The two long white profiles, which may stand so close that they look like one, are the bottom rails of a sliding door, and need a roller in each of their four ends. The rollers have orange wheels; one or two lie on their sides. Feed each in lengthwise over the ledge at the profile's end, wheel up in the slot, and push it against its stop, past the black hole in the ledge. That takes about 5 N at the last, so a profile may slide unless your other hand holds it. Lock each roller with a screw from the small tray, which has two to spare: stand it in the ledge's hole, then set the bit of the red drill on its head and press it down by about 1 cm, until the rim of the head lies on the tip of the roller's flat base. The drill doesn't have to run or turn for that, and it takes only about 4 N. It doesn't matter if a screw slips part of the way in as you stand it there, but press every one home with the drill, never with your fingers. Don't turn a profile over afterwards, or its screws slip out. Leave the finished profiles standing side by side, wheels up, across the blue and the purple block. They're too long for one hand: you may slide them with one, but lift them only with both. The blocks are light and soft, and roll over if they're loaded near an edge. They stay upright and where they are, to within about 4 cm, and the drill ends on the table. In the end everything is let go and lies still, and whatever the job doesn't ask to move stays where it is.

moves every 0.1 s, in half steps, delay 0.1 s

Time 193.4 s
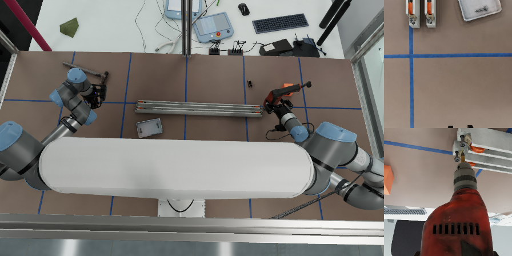C569 R624845433479545587403500476078 L370852422500600500497500400021

R498520500
R498516500
R500514498
R500514498
R500514498
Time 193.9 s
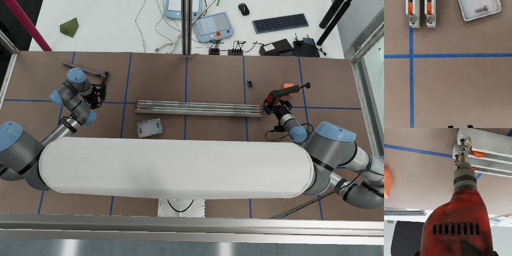C569 R624847433479545587403500476078 L370852422500600500497500400021

R498514500
R498512500
R498510500
R498510500
R498510500
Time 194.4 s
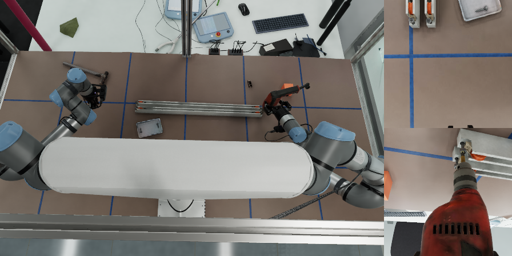C569 R623849433479545587403500476078 L370852422500600500497500400021

R498510500
R498510500
R498510500
R500510498
R500510498
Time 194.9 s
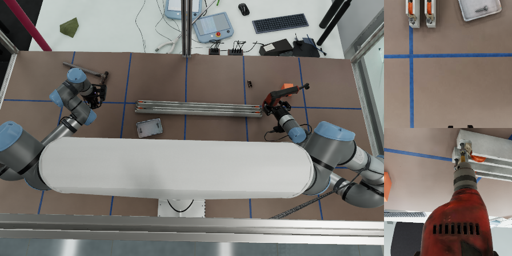C569 R623850434479545587403500476078 L370852422500600500497500400021

R500510498
R500510498
R500510500
R500510500
R500508500
